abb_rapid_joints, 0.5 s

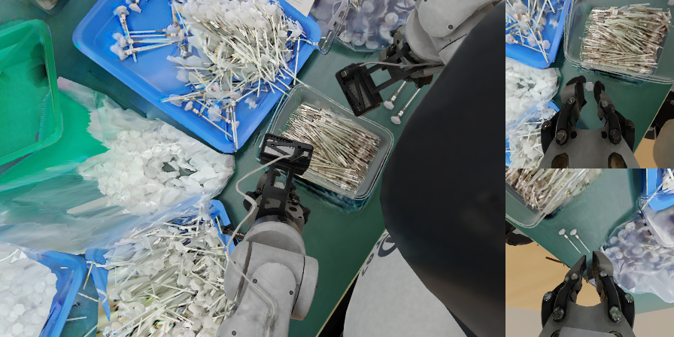R joints 53 -39 -92 -138 -15 16 34, 216 -302 92, 11 -2 -99, 87 -48 10, 10. L joints 61 -62 -18 -113 66 3 -54, 263 -51 52, 27 -53 -81, -93 -35 -8, 14. Camera 200 111 1078, 11 -16 -98, -82 -57 0
T_ROB_R: MoveAbsJ [53.1,-39.4,-92.5,-137.9,-15.1,16.0,34.5], vmax, fine, tool0;
T_ROB_R: g_MoveTo 10.0;
T_ROB_L: MoveAbsJ [60.5,-61.7,-18.3,-112.7,66.3,2.7,-54.3], vmax, fine, tool0;
T_ROB_L: g_MoveTo 14.5;

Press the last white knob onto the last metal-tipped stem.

T_ROB_R: MoveAbsJ [28.4,-55.4,-56.4,-134.4,37.2,57.0,23.2], vmax, fine, tool0;
T_ROB_R: g_MoveTo 9.2;
T_ROB_L: MoveAbsJ [66.2,-33.6,-22.9,-126.6,64.3,-17.1,-13.0], vmax, fine, tool0;
T_ROB_L: g_MoveTo 0.0;
